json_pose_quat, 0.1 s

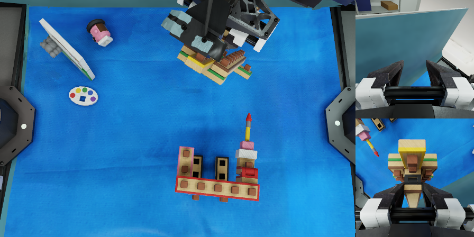R 99 -61 276, -9 5 -99, 57 82 -1, 31. L 283 28 419, 66 -73 -20, -68 -69 25, 47. Camera -163 15 770, 23 -1 -97, 0 -100 1
{"right": {"position": [0.099, -0.061, 0.276], "rotation": [0.049, -0.297, -0.954, -0.011], "gripper": 0.031}, "left": {"position": [0.283, 0.028, 0.419], "rotation": [0.327, 0.742, -0.223, 0.541], "gripper": 0.047}}

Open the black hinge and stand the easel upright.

{"right": {"position": [0.065, -0.037, 0.279], "rotation": [0.052, -0.259, -0.964, -0.014], "gripper": 0.000}, "left": {"gripper": 0.048}}
